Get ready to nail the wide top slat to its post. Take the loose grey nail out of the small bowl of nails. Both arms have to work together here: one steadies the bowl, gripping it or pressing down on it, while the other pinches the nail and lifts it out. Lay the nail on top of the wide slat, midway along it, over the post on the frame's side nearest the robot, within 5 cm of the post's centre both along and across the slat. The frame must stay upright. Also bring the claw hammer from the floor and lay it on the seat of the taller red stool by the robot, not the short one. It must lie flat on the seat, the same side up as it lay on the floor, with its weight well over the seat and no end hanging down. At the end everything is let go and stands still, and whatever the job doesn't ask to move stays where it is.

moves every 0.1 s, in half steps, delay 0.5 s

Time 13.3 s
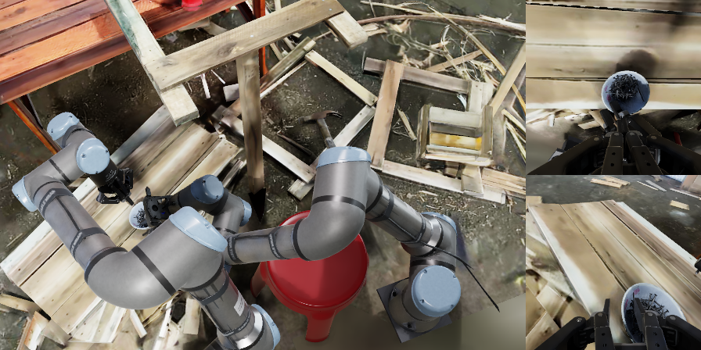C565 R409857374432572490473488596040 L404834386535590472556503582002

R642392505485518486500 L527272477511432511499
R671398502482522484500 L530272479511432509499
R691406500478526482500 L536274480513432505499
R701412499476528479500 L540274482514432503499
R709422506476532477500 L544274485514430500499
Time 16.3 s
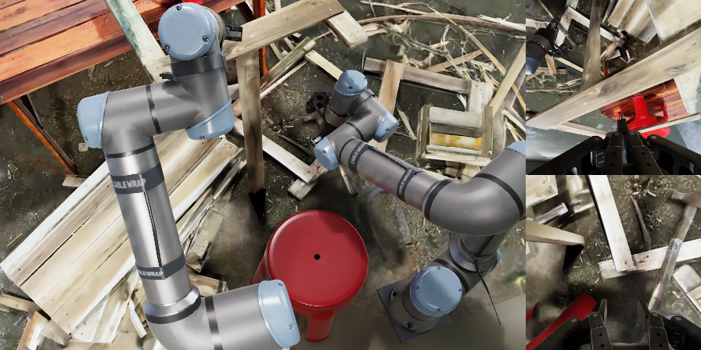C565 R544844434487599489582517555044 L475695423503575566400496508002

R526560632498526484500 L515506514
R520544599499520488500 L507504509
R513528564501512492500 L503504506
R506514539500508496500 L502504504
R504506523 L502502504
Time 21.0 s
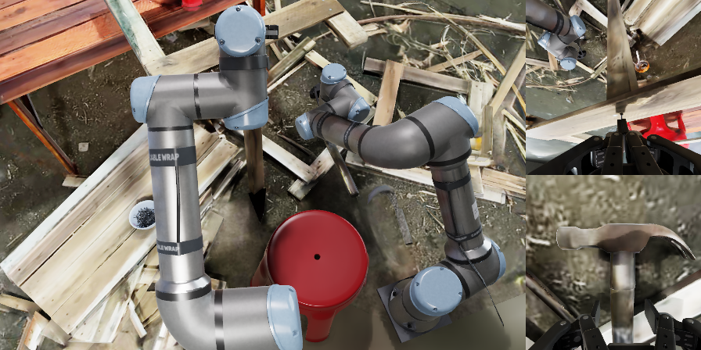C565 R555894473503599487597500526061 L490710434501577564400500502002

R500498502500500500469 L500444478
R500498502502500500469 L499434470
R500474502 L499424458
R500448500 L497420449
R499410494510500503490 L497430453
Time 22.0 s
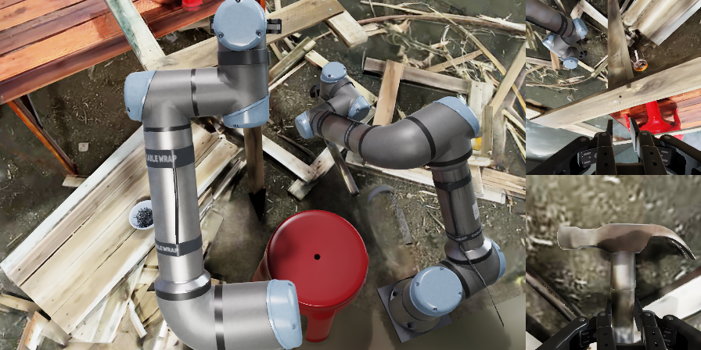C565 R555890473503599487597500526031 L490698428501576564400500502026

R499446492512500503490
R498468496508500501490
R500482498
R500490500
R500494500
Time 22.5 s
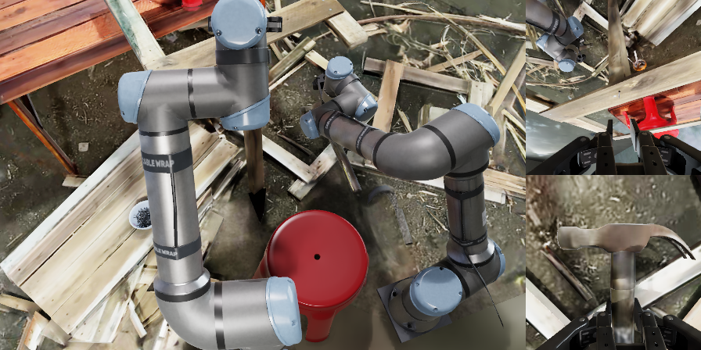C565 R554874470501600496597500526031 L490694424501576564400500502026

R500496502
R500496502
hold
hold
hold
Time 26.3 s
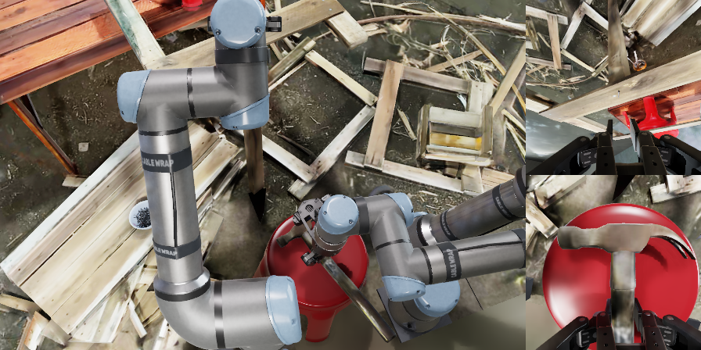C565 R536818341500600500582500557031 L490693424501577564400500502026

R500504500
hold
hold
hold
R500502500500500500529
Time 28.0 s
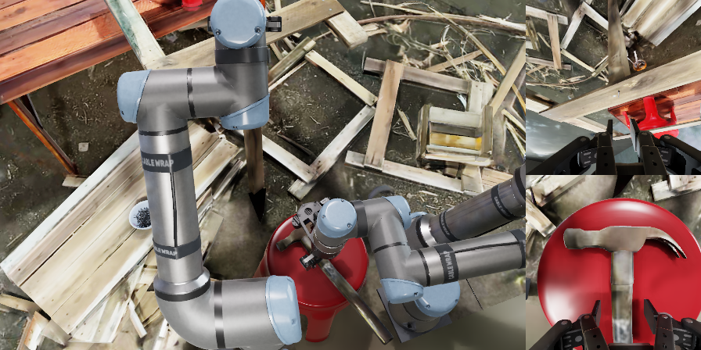C565 R536819341500600500582500557059 L490693424501577564400500502026

R502466500
R502482500
R500490500
R500496500
hold
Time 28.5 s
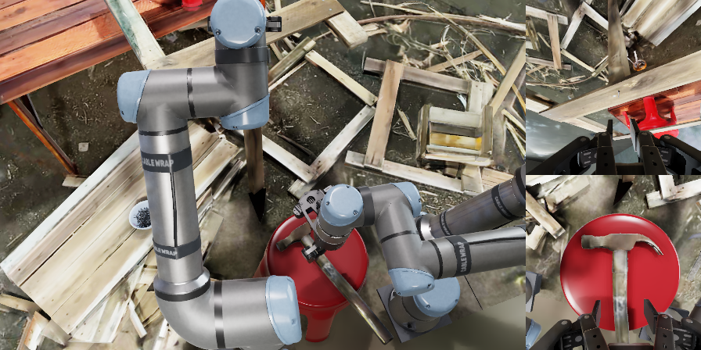C565 R536800341500600500582500557059 L490693424501577564400500502026

hold
hold
hold
hold
hold
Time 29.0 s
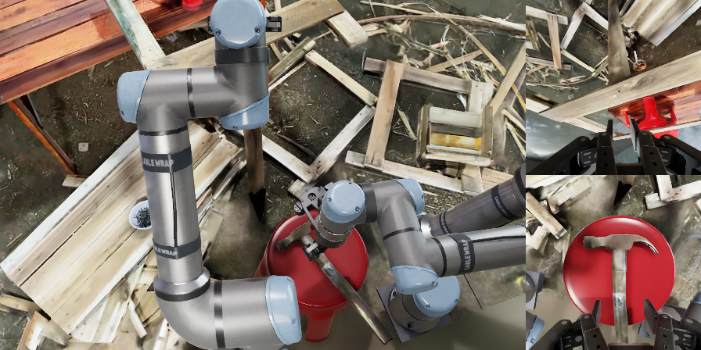C565 R536798341500600500582500557059 L490693424501577564400500502026

hold
hold
hold
hold
hold
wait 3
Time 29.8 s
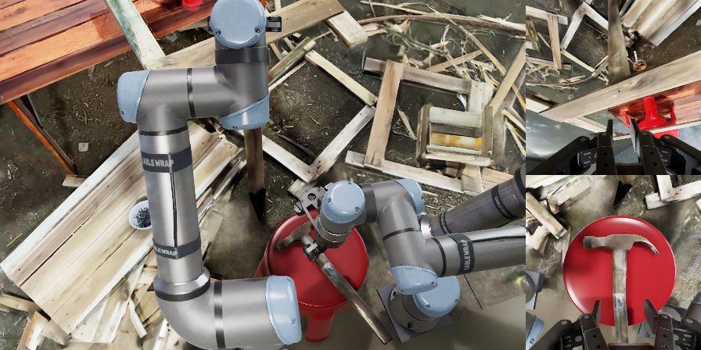C565 R536798341500600500582500557059 L490693424501577564400500502026

done
